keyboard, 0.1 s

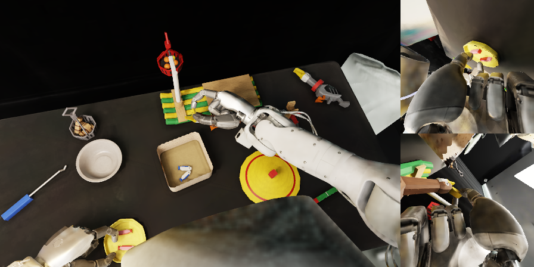R -17 665 370, -95 28 -12, 13 1 -99, 13, tips -50 -80 196, -48 -102 197, -28 -75 100, -8 -78 94, 10 -86 82. L -216 752 32, 59 81 0, -1 0 100, 21, tips -45 81 194, -44 111 194, -26 77 97, -6 80 93, 13 86 84. Camera 788, 0 91 42, 100 0 0

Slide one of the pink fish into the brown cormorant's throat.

R> x13 L> d7 f11 s1
